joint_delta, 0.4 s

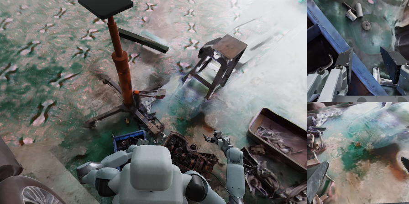R joints -101 43 69 106 35 -29 -40, 428 -456 396, 76 29 -58, 38 -93 3, 101. L joints 47 -49 32 -106 -77 31 -35, 359 27 145, 36 -39 -85, -36 -90 25, 40. Camera -86 -3 1631, 54 1 -84, 3 -100 1

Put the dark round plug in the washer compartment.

L168272801770270619403501
